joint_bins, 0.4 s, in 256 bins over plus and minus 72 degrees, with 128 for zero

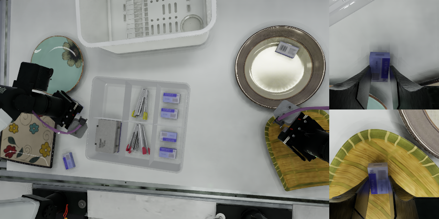R joints -33 93 54 -53 -28 -84, 240 -400 28, 23 41 -88, 79 -61 -8, 28. L joints -10 107 71 -60 13 114, 316 248 18, -14 -21 -97, -84 54 1, 28. Camera 298 -197 707, 2 20 -98, 1 -98 -20

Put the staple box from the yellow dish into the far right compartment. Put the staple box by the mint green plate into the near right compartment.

132 120 143 107 128 131 47 126 122 142 108 128 126 45
